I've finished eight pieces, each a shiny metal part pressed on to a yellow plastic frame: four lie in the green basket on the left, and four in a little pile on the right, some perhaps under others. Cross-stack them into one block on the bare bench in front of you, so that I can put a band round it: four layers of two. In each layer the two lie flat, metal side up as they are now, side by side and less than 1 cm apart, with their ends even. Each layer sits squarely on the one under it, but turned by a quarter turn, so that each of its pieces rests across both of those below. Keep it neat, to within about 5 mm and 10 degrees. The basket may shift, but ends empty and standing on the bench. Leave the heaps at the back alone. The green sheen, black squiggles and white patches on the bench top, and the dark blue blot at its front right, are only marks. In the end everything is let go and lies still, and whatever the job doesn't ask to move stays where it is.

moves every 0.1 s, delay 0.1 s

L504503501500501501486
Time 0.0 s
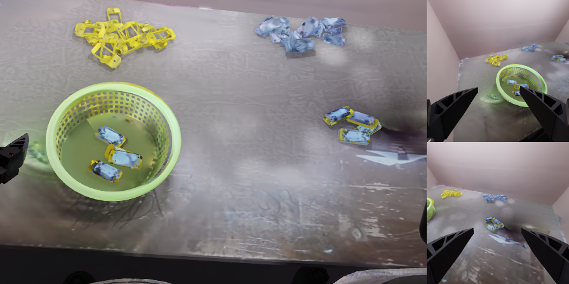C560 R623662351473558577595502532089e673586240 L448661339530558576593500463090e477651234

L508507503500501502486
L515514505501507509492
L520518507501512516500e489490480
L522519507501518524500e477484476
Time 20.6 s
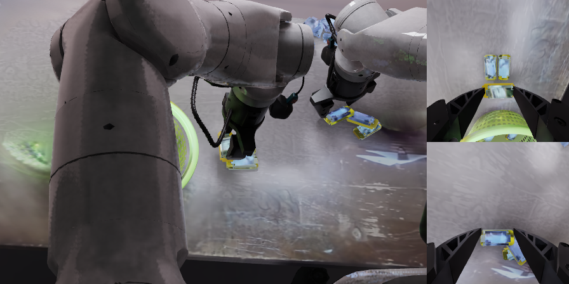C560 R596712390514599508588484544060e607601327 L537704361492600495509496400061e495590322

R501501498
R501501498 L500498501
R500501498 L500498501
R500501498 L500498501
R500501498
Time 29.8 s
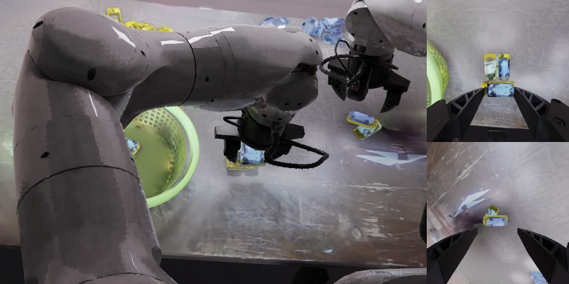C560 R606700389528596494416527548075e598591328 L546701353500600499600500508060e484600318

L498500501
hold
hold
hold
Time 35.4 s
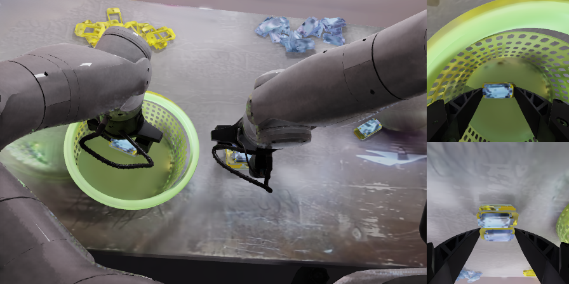C560 R544708367496595531400499491068e582579325 L488714363503600508593500464062e454602302

R501501498 L500500500500500500483
L500500500500500500483
L500500500500500500483
hold
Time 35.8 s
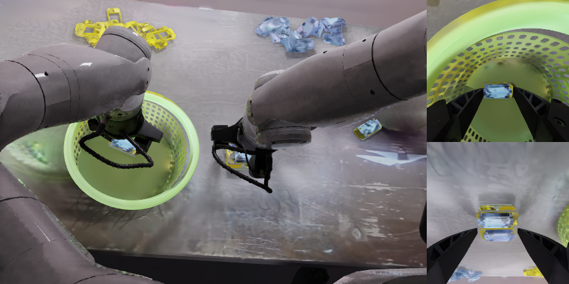C560 R544709367496595531400499491075e582579325 L488714363503600508593500464060e454602302

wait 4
R500495498 L500495500
R501489497 L500490500
R514484502500504501500 L508478500500501500490
R528483506500507502500 L515468501500503500490
R540487510497521506500 L528458502500514499490e502470509
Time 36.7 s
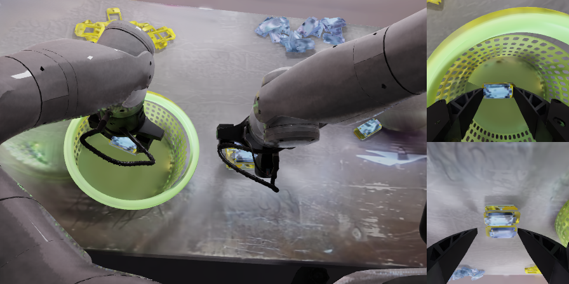C560 R548705366496595530400498493075e586576325 L490709362502600507593501463060e453599302

R545491512495535510500e551496507 L534453502499523499490e507464514
R540493512494541511500e551504506 L540455504499533500490
R534496509494542511500 L546461505499538499490
R528498508494542510500 L550475501499540499490
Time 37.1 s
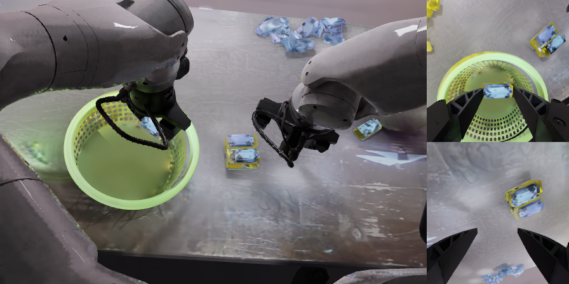C560 R565702369497597525410487541075e603574327 L504693362506600503573497432060e457588307

R527498509494542509500 L552483501499540499490
R525499509494542508500 L553497500499537499490e550479526
R525499509495542508500 L554507502500534499490e552492523
R525500508495542507500 L540519500500522500490
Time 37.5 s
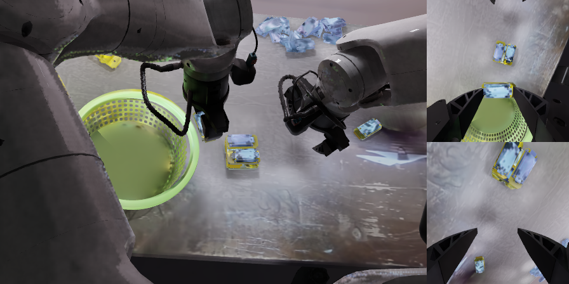C560 R576701372498598517451484586075e616578327 L526689361510599496526494404060e472580316

R525500508495542506500 L528527499500512500490
R525500508495543505500 L513525497499505500490
R526500509495543505500 L507517497
R527502509495543504500 L501508500
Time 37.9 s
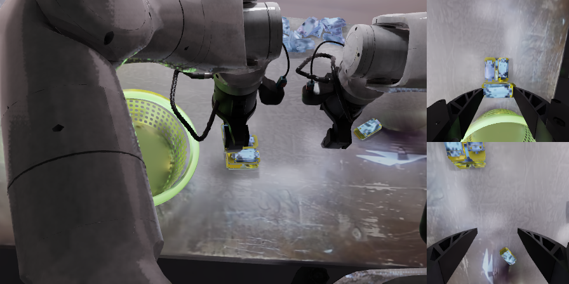C560 R586702374499599510511490599075e625584325 L536697361509599495510494401060e483584320

R529502509495543503500 L500503500
R533504510495542502500
R538504512495542502500
R540506512496532501500
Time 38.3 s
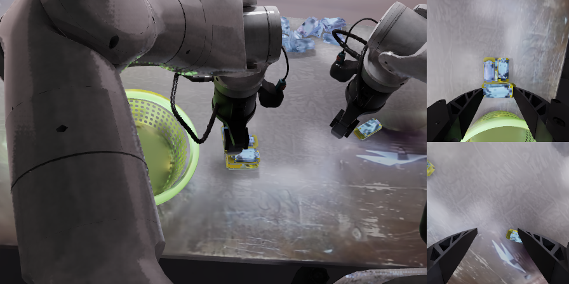C560 R599703377500600503567498575075e631591323 L536699361509599494510493401060e484586320

R540507512498522500500e500504500
R529506508499511500500e495497502
R521502507500503499500
R508499504
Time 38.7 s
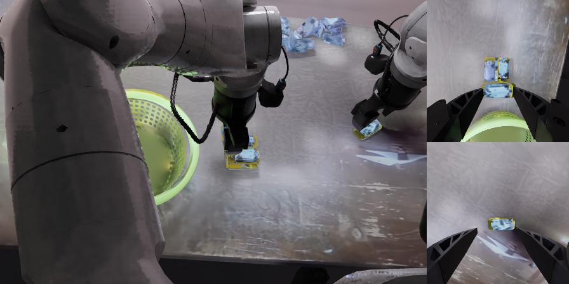C560 R612706380500600499584501554075e632594322 L536699361509599494510494401060e484586320

R503499503
hold
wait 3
R499504502 L505503501501500501490
R498508504500499500500 L509507502
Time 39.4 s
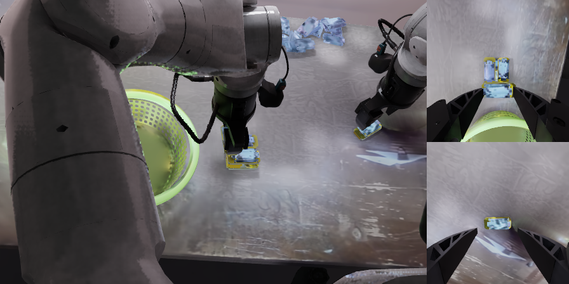C560 R614706381500600500584500554075e632595322 L536699361509599495510494401060e484586320

R498514502 L511511500
R498517502500499500500 L510514500501500500490
R499516501e485508504 L507514499
R500514500e487506503 L504512497
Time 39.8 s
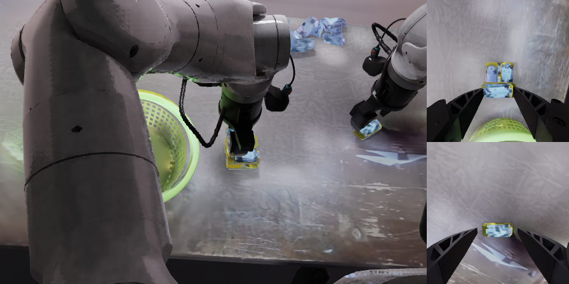C560 R613711383499600500583501555075e628598323 L539703362508600497510496401060e488589321

R502509500 L501508499
R501506499 L500505499
R500503499500500500467 L500503499500500500517
R499501499500500500467 L501501499500500500517
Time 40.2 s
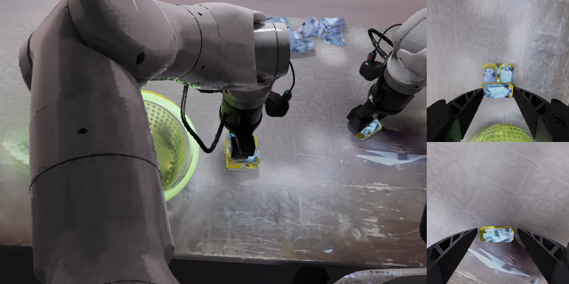C560 R613714383500600500583500555070e625600324 L540706362508600497510496401061e489591321

R499501499500500500479 L501501499500500500513
R499501499500500500483
R499500499500500500483
R499500499500500500483
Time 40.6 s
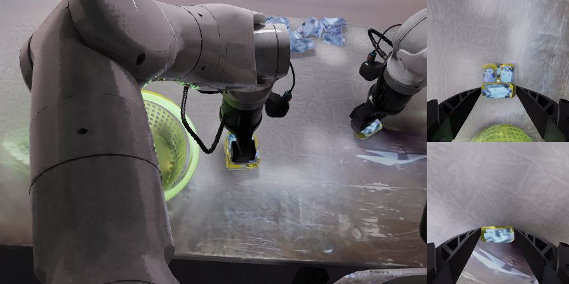C560 R613714383500600500583500556060e625600324 L540706362508600497510496401075e489591321

hold
hold
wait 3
R500495499 L500495500
R500490500 L499491500
